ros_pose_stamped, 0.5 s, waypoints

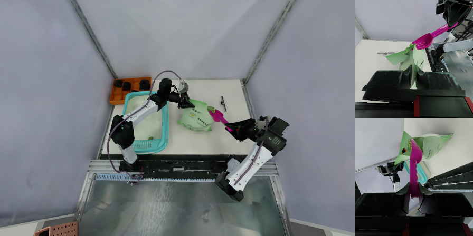R 144 -241 333, 72 41 -56, -50 -25 -83, 20. L 310 -74 283, -13 -98 -13, -98 11 14, 10. Camera -162 -7 970, 49 3 -87, 2 -100 -3
right_pose: {position: {x: 0.1439, y: -0.2409, z: 0.3333}, orientation: {x: -0.755, y: 0.456, z: -0.230, w: 0.411}}
right_gripper: {position: 0.0202}
left_pose: {position: {x: 0.3095, y: -0.0737, z: 0.2830}, orientation: {x: 0.536, y: -0.528, z: 0.398, w: 0.525}}
left_gripper: {position: 0.0103}

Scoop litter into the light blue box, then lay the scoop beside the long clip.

right_pose: {position: {x: 0.1134, y: -0.2151, z: 0.3677}, orientation: {x: -0.667, y: 0.536, z: -0.328, w: 0.400}}
right_gripper: {position: 0.0000}
left_pose: {position: {x: 0.3162, y: -0.0709, z: 0.2781}, orientation: {x: 0.542, y: -0.527, z: 0.407, w: 0.512}}
left_gripper: {position: 0.0004}
